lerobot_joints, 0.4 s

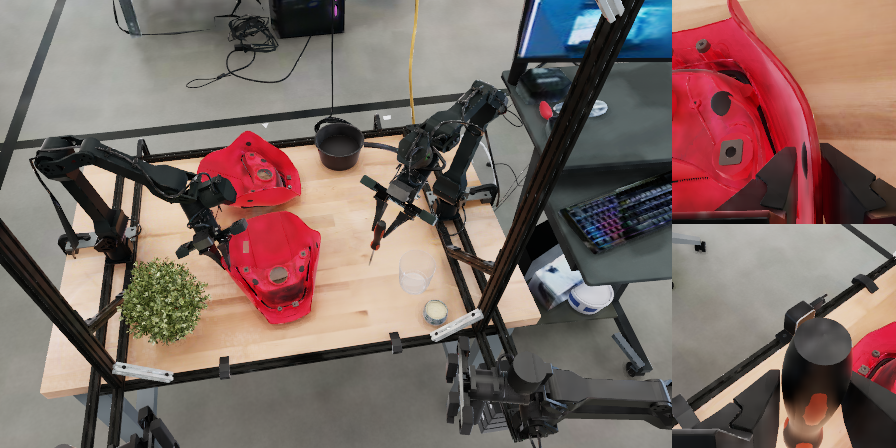R joints 43 66 66 -35 0 -9, -232 -197 288, -53 61 -60, 67 72 14, 23. L joints -9 82 46 -27 31 73, -142 162 109, -57 -31 -76, -9 94 -32, 6. Camera -888 5 1172, 61 -10 -79, -16 -99 0
{"right_j1.pos": 42.7, "right_j2.pos": 65.9, "right_j3.pos": 65.8, "right_j4.pos": -35.0, "right_j5.pos": 0.4, "right_j6.pos": -8.8, "right_grip.pos": 29, "left_j1.pos": -8.9, "left_j2.pos": 81.7, "left_j3.pos": 46.3, "left_j4.pos": -26.7, "left_j5.pos": 30.7, "left_j6.pos": 73.4, "left_grip.pos": 8}

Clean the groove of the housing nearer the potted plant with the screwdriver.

{"right_j1.pos": 46.5, "right_j2.pos": 58.2, "right_j3.pos": 62.0, "right_j4.pos": -38.6, "right_j5.pos": -0.3, "right_j6.pos": -6.1, "right_grip.pos": 0, "left_j1.pos": -8.9, "left_j2.pos": 81.7, "left_j3.pos": 46.3, "left_j4.pos": -26.7, "left_j5.pos": 30.7, "left_j6.pos": 73.4, "left_grip.pos": 0}
